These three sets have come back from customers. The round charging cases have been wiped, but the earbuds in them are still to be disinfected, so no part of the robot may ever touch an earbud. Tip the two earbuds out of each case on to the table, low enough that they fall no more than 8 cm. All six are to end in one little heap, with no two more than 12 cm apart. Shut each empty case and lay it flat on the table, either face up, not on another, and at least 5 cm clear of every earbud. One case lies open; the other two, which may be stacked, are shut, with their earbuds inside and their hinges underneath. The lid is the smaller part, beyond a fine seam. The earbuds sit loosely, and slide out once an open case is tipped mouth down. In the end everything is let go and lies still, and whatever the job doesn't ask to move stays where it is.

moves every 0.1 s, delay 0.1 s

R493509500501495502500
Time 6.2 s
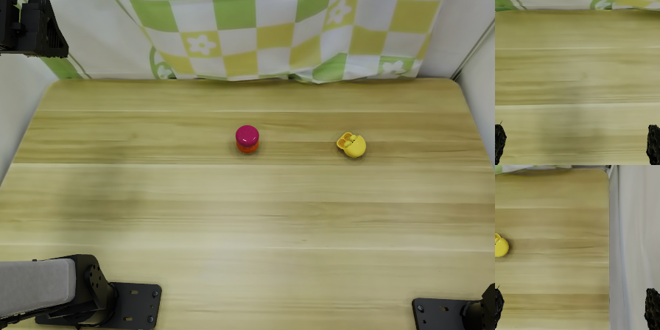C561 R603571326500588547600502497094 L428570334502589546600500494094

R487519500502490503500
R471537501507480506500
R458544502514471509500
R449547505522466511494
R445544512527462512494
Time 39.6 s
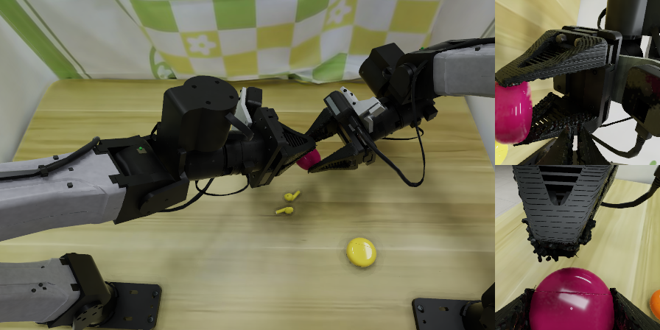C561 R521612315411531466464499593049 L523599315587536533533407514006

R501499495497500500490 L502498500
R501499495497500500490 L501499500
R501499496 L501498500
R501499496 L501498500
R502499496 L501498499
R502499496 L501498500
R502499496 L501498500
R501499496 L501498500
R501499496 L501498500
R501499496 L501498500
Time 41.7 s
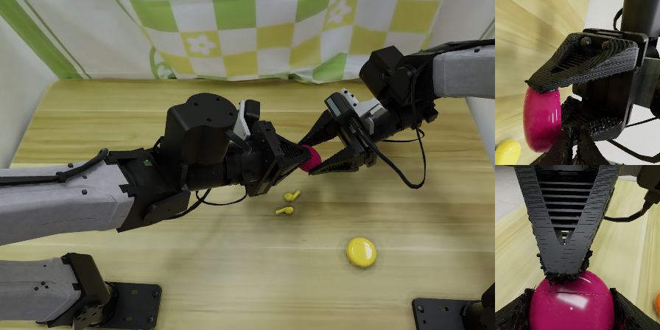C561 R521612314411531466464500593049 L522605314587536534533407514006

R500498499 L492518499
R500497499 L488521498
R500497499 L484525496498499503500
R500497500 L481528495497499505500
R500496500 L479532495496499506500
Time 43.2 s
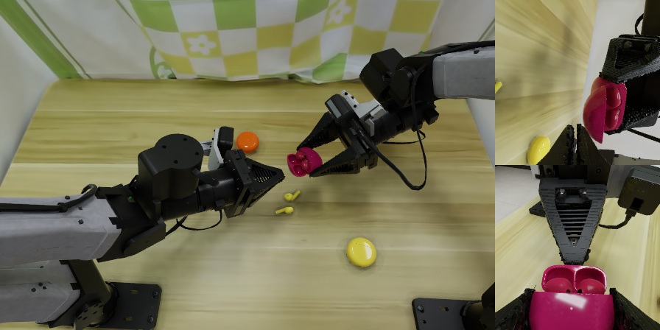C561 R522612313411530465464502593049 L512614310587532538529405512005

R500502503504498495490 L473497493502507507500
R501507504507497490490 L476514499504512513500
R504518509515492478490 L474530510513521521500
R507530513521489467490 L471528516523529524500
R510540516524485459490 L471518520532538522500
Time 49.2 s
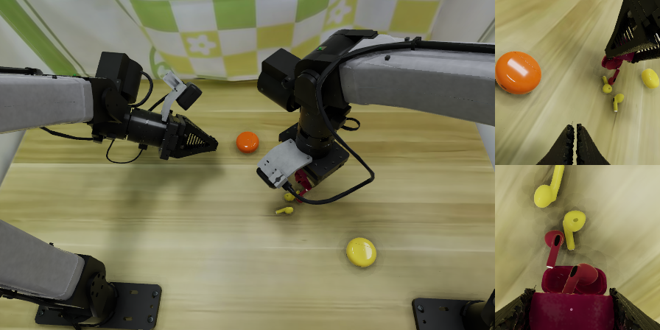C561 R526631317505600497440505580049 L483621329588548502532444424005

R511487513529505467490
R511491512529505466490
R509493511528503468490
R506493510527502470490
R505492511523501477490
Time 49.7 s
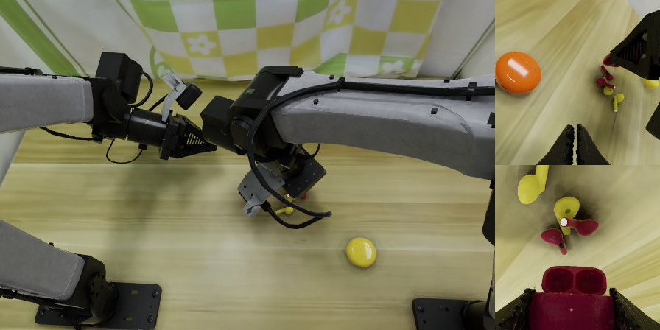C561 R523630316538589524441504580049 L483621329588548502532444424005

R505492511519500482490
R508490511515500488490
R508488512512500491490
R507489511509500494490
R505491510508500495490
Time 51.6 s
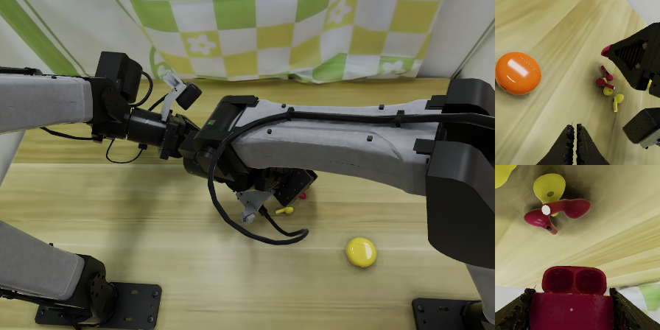C561 R524629319553575539441500581049 L483621329588548502532444424005

R501499501
R501498501
R501499501
R501499501
R501498501
R501499501
R501499501
R501499501
R501499501
R497491504502500503490 L500500504504503502511
R493484506502500507490 L499500508509506505511
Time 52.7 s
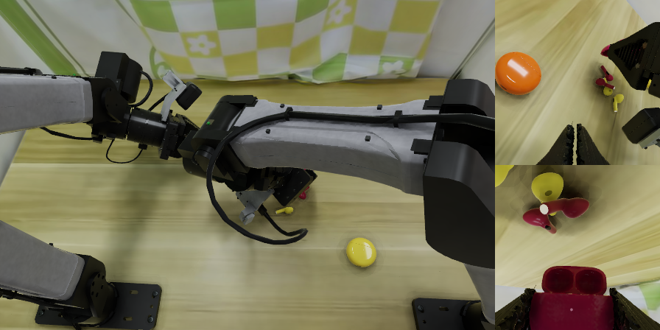C561 R524628319554575539441500581049 L483621329588548502532444424007

R494482511498506523490 L499499517520513510530
R498480516494511537490 L498502524528519516524
R501481522489515549490 L497510527532524521537
R498483526487516555490 L497518524532527524525
R494493529486512557490 L502533517526527523528
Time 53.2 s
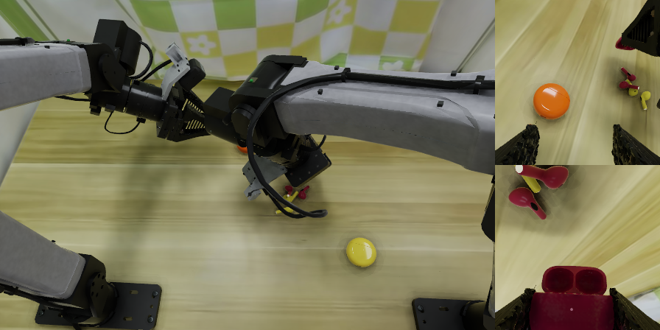C561 R529624323537588528455491589049 L483615339583556505523474406057

R492503528486507557490 L505544513522525521515
R500516527489500552490 L506547505513517516508
R507522527495494548490 L505543502507510512500
R512521502492492532490 L503530502505506508500
R514516479487491519490 L501524502503504506500
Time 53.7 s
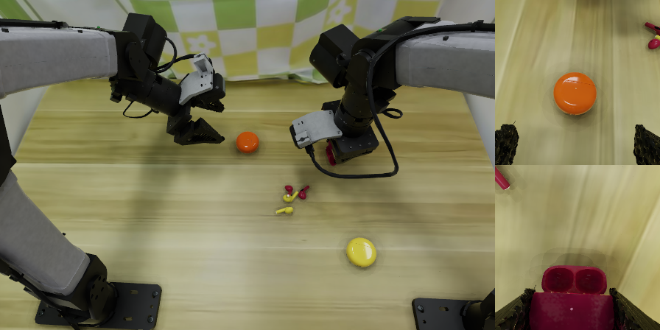C561 R544634330496600503480496598049 L486623342573568501504497400078

R504508483492491514490 L500523500501503505500
R503513486494492511490 L500522499500502505500
R506514492496494510490 L500522499499502505500
R508512501500496510490 L500522498499502505500
R510510508502497510490 L500522498499502505500
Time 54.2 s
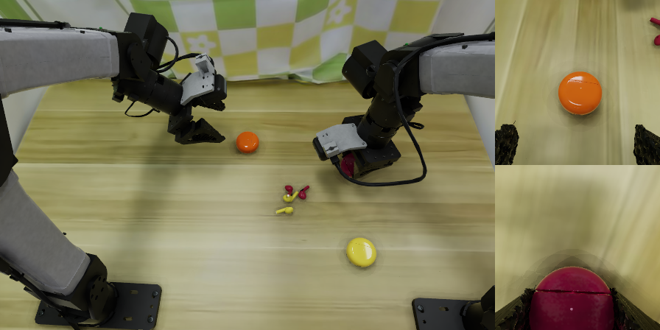C561 R551640326489599492475505597049 L486624343573569502503499400078

R514511510503497508490 L500521498499502505500
R513510510500497517490 L501521498499502505500
R513509509498498526490 L501521498499502505500
R509508508495498534490 L501521498499502504500
R500506504494497540490 L501521498499502504500
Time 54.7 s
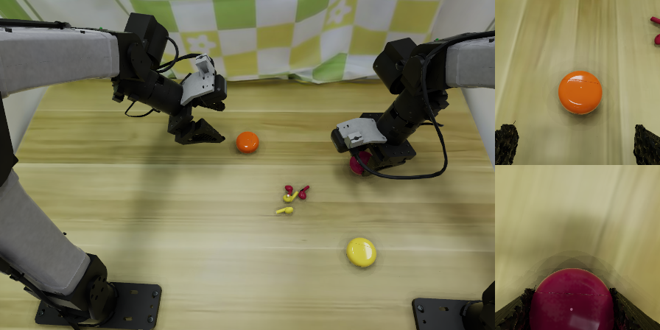C561 R556640328470594487476506597049 L486624343573569502503499400078

R494505501496496536490 L501521498499502504500
R493504501498496529490 L501521497499502504500
R492499501501496519532 L500521497499502504500
R494496502502496512532 L500519497499502504500
R494496502503497508527 L500515498499501504500
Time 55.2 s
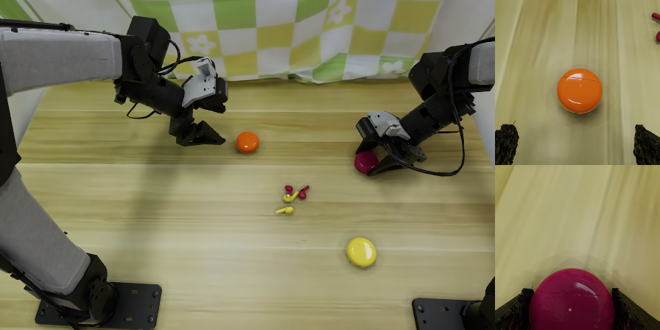C561 R557641328441578480475506597065 L486626343572569501502499400078

R494496504504498507500 L500514498499501504500
R494496504503499506500 L500514498499501503500
R494496504503499506500 L500513498499501503500
R494496504503499506500 L500513498499501503500
R494495504503499506500 L500513498499501503500
R494495504503500506500 L500513498499501503500
R495495504503500506500 L500513498499501503500
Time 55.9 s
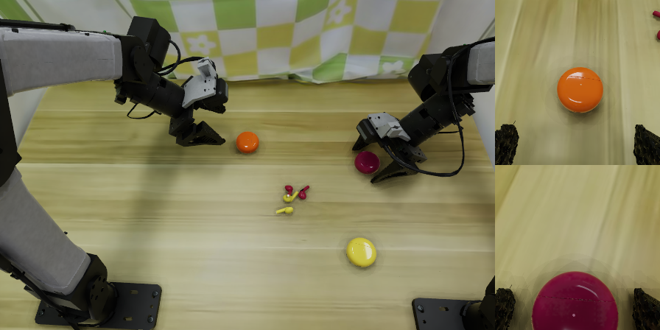C561 R557641327441578479473505596079 L486626343572570501502499400078

R495496504503500506500 L500512498499501503500
R494496504503500506500 L500508498
R494496504503500506500 L500504499
R494496504503500506500
R494495504503500506500
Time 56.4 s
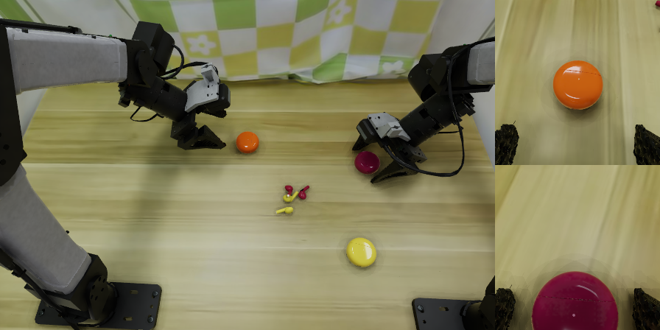C561 R557641327441578479473505596079 L486629343570571500502498400078

R495495504503500506500
R495496504503500506500
R494496504503500506500 L507506500500503500500
R494496504503499506500 L514511501500506500500
R494496504503500506500 L523518501500508500500
R495496504503500506500 L528519505501509499500
R495495504503500506500 L528514509504506499500
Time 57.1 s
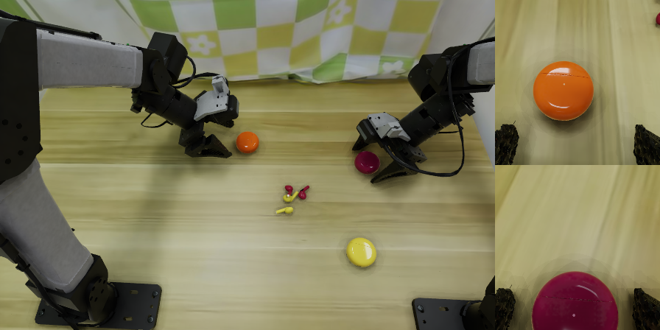C561 R557641327441578479473505596079 L490636340569572493495494400078

R494495504503500506500 L525510513505503498500
R494496504503500506500 L519504513505500498500
R494495504503500506500 L514502513504499498500
R495496504503500506500 L508500511502498499500
R494496504503500506500 L504500508
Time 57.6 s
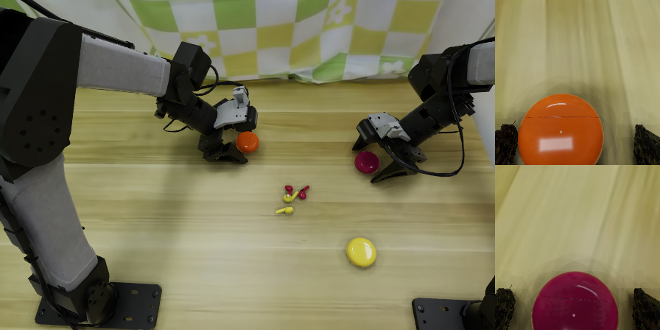C561 R557641327441578479473505596079 L498641340569572491489499401078

R494495504503500506500 L502499507
R494495504503500506500 L502499506
R495496504503500506500 L502499506
R495496504503500506500 L502499506
R494495504503500506500 L502499506
R494495504503500506500 L502499506
R494495504503500506500 L502499506
R494495504503500506500 L501499505
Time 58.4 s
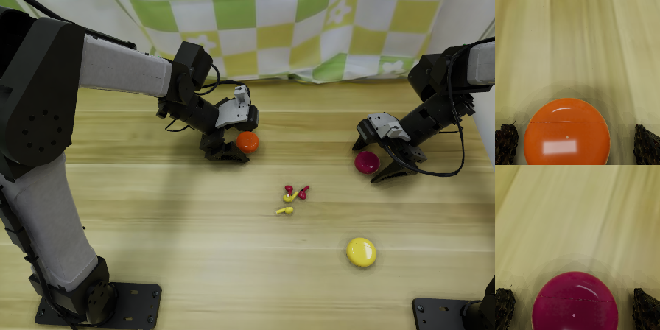C561 R557641327441578479473505596079 L498641341570571492489499401078

R495495504503500506500 L500500503
R495496504502500506500 L500500502
R495497503502500505500
R496497503502500504500
R496498503502500503500
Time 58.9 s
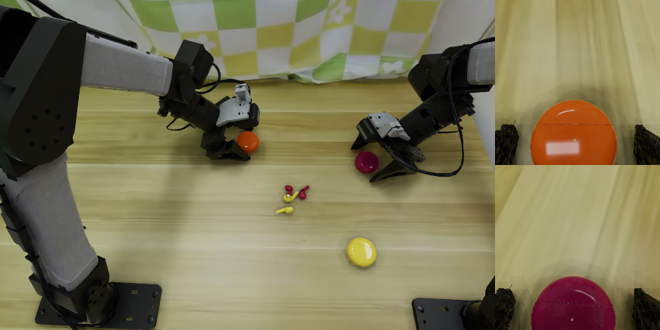C561 R556641328439576479472504596079 L499641342570571492490499401078

R497498503502500503500
R497498503502500503500
R497498503502500503500
R497498503502500503500
R497498503502500503500
R497499503501501503500
R498499503
R499500502
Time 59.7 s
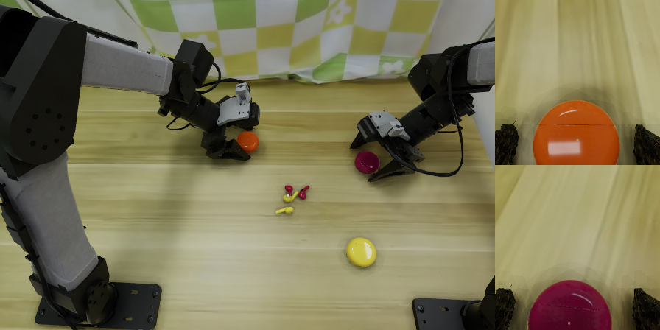C561 R555640328437575480472502596079 L499641342570571492490499400078

hold
hold
hold
R502493502 L499500500500500500460
R505485502 L500500500500500500460
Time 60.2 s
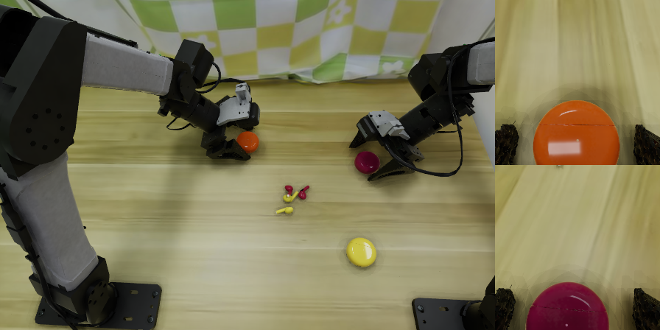C561 R555640328437575480472502596079 L499641343570571493490499400069

R508466502502500500500 L499499499500500500460
R510448501503499501500 L500499498499500500460
R494432487519495507482 L499499498499500500460
R479422473534491513482 L499499498499500500460
R463420459548488516471 L500491498
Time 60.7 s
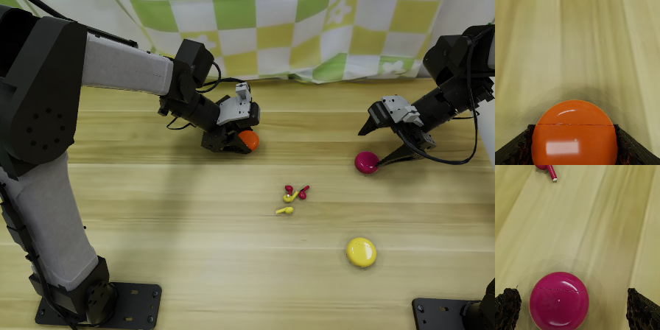C561 R556628329434574487471491595067 L499641343569572493491499400048

R453426461557486517480 L500483498
R449432468562487516471 L500465498
R450432476564491516480 L501448495499502498490
R446432485563495515475 L508434477497509491490
R444430494563500513484 L514425460495516483490
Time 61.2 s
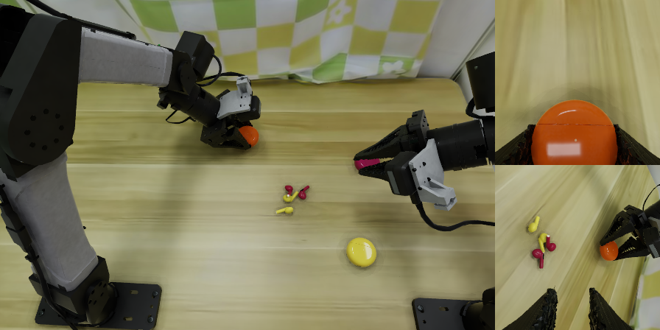C561 R538604307420558517460429558020 L499636344568573492491497400048

R440450520546507511491 L522427437492523473490
R438468544531513510500 L527432422489528466490
R453487554519516509500 L529442420489527463490
R466498549513516508500 L528449421490524462490
R479483535514513511500 L519465441492516471490
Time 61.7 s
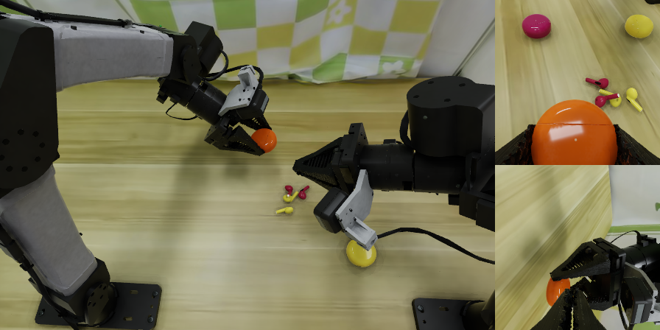C561 R515603308417548529458413524005 L508619326579552468465495406048

R484474526514510513500 L513474463496509479490
R491477519511508511500 L507476484500504484490
R495480515508508509500 L503478491501502487490
R497479512507507508500 L502478492501501489490
R498480511506507508500 L501479491500501491490
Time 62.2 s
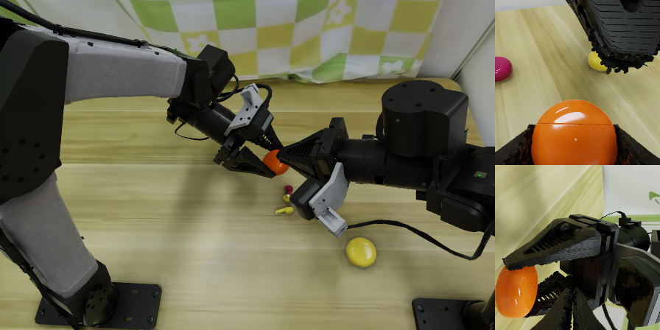C561 R511603313417542535462409520005 L512618316582538457456495410048

R499481510506506507500 L500480491500501491490
R499482510505506507500 L500479491500501492490
R499483509505506506500 L499479491500501492490
R499484509505507506500 L499479490499501492490
R500484510505507506500 L499479490499501492490
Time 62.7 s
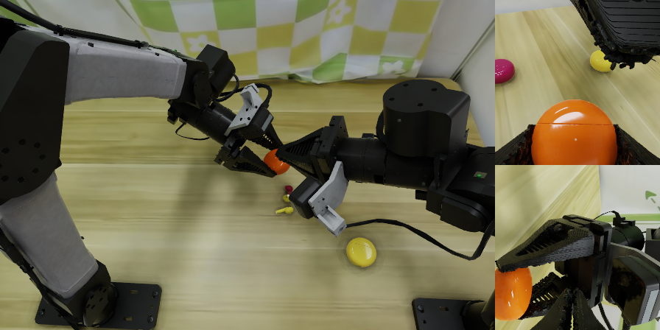C561 R510602313416541536463409519005 L512618316582538458456496410048

R499483509505506506500 L499479490499501492490
R500484509505506506500 L499479490499501492490
R500483510505506506500 L499479490499501492490
R500483510505506506500 L499480490499501492490
R500484510505506506500 L500481492500501493490
R500483510505507506500 L500486495500501495490
R500484510505507506500 L500491497499501496490
R500483510505507506500 L500493497499501497490
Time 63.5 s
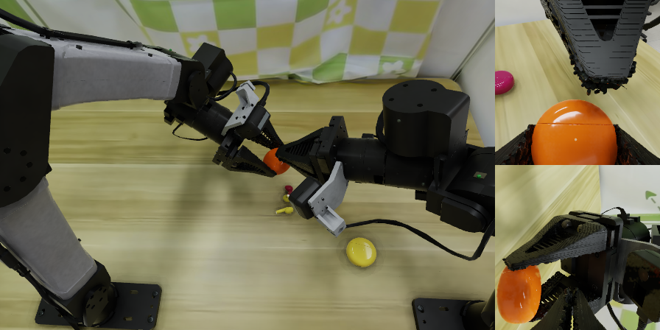C561 R510602313416541536463409519005 L512614315584534458455498411048

R500483510505506506500 L500493497499501497490
R500483509505506506500 L500493497
R500483509505506506500 L500494497
R500483510505506506500 L500494497
R500484510505506506500 L500494497
R500484510505506506500 L500494497
R500483510505507506500 L500494497
R500483510505507506500 L500494497
R500484510505506506500 L499496497
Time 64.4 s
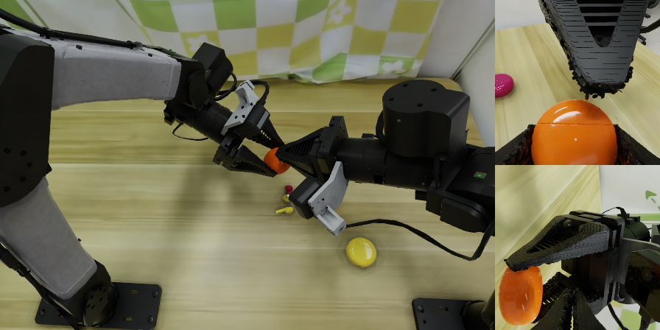C561 R510602313416541536463409519005 L512613314584533457455498411048

R500483509505506506500 L499496498
R500483509505506506500 L499497498
R500483510505506506500 L499497498
R500483510505506506500 L499497498
R500483510505506506500 L499497498
R500484510505507506500 L499497498
R500483510505506506500 L499497498
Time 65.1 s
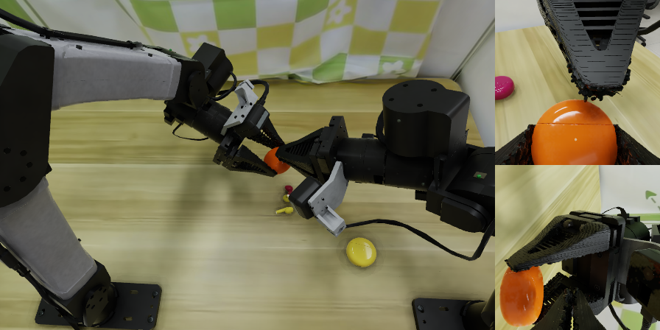C561 R510602313416541536463409519005 L512613314584532457455499411048

R500483510505506506500 L499497498
R500484510505506506500 L499498499
R500483510505507506500 L500498499
R500483510505507506500
R500484510505506506500
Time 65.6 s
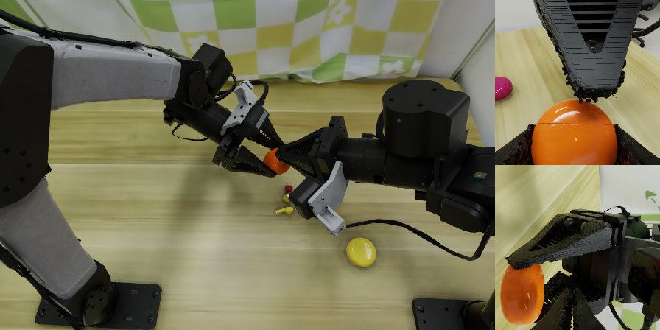C561 R510602313416541536463409519005 L512613314584532456454499411048

R502489512505506506500
R504494514505506506500
R507500513505506506500
R508502511506506506500
R508500509507505507500
R509503507506504506500
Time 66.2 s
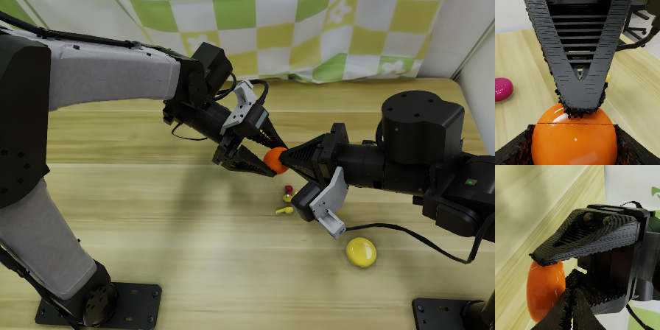C561 R512607314416540537464409519004 L512612314584532457454499411048

R513506506504504505500
R517509504503505503500
R519513502502505501500
R521516501501506499500 L501498500
R521517501500506499500 L501496499
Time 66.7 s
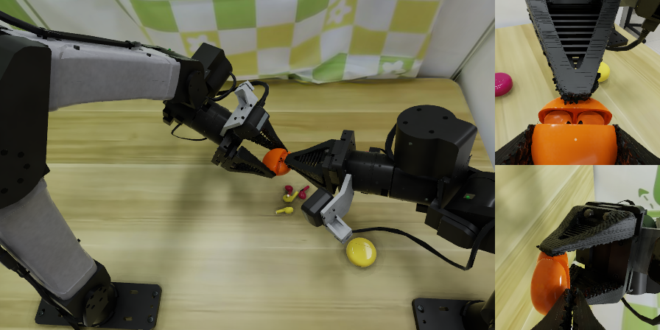C561 R514608313413533538470406514004 L512614314584534457455499411048

R519519502499506498500 L501495500
R515516503500506498500 L502494499499500497490
R510508505501505499500 L502494499499500497490
R506499506503504501500 L501497500
R504495507504504502500
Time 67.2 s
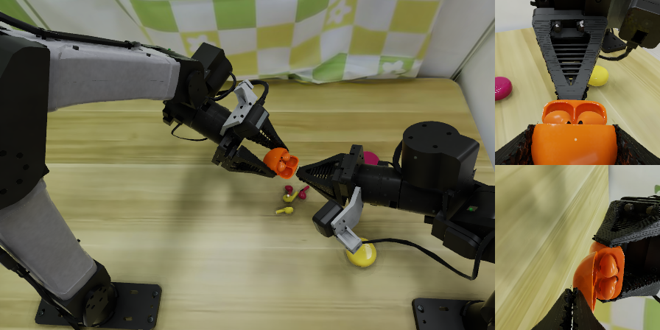C561 R519616311415538538467407519004 L512612314584532457455499411048

R511488502504504503500 L500503502
R518481498504504503500 L500504502
R525473494505503503500 L500504502
R527467490505502503500 L500504502
R523482498494502504500 L499509504505501506490
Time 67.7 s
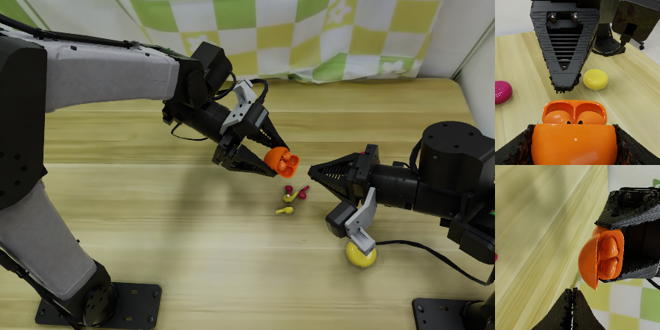C561 R525612310416536540468407518004 L512611313585531456455499411048

R518498506483502505500 L497514506509503511490
R518510522463503508500 L495526510517507522490
R518508533449504513500 L493535515524511532490
R519503540439507516500 L489547516527515540490
R518503536434506517500 L483558516525516545490
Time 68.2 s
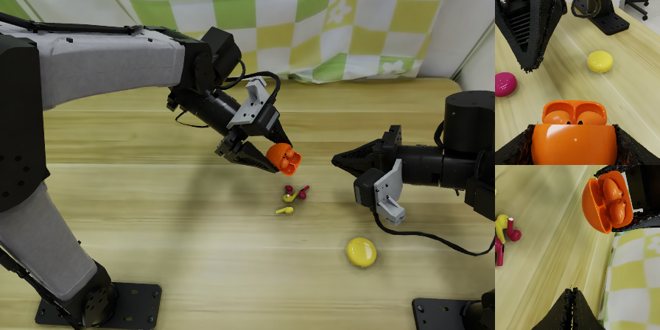C561 R536616319417546532476419554004 L514612316577549458448507415048

R517504529432507514500 L478557513520514542490
R518507526429507511500 L476549512515512536490
R514507513439506507500 L477536510510508526490
R511505502450505505500 L481526509506505518490
R505499488467503503500 L484520507503503513490
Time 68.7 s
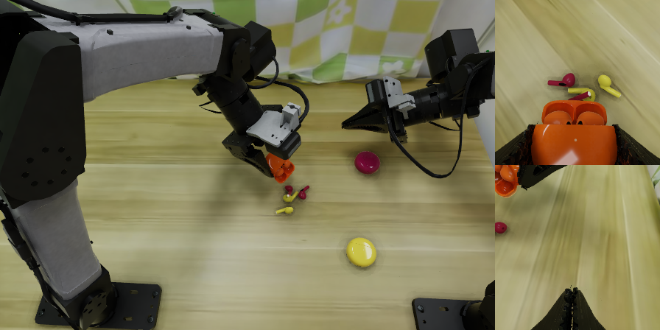C561 R544622338413549504493479597004 L512623318549579462435504424048

R502494487480501502500 L488518506502502511490
R500492489489501502500 L490516506502502510490
R500493495494501501500 L491516507501502509490
R500494498497501501500 L492515506501502508490
R500494499 L492515506501502508490
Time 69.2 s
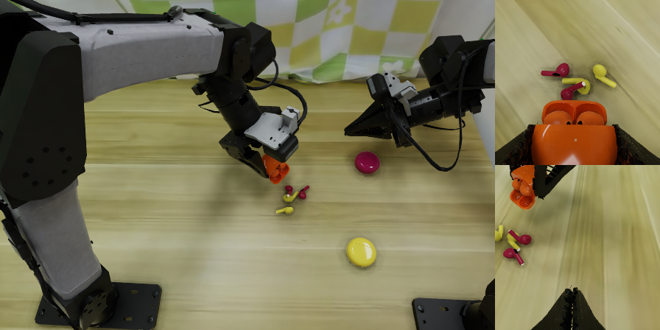C561 R544622335412547495494499600004 L510624318546581463434503425048

R500494500 L492516506501501508490
R500494500 L492516506501501508490
R501494500 L492516506501501508490
R500494500 L492516505501501508490
R500494500 L492516506501501508490
R500494500 L493514505501501507490
R500494500 L494511504501501506490
